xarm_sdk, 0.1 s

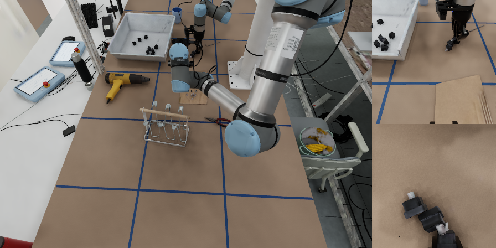R 332 -228 17, 0 -2 -100, 22 -98 2, 25. L 429 187 222, 0 -64 -77, -100 1 0, 24. Camera 377 1111 1000, 2 -57 -82, -100 -3 0
right.set_servo_cartesian([332.2, -228.3, 17.0, 179.0, 0.0, 12.6])
right.set_gripper_position(240)
left.set_servo_cartesian([428.9, 187.2, 221.9, -179.9, -40.0, -90.4])
left.set_gripper_position(228)

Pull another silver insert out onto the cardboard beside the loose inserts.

right.set_servo_cartesian([332.3, -227.4, 27.1, 179.1, 0.0, 12.6])
right.set_gripper_position(4)
left.set_servo_cartesian([428.9, 187.3, 221.8, -179.9, -40.0, -90.4])
left.set_gripper_position(225)
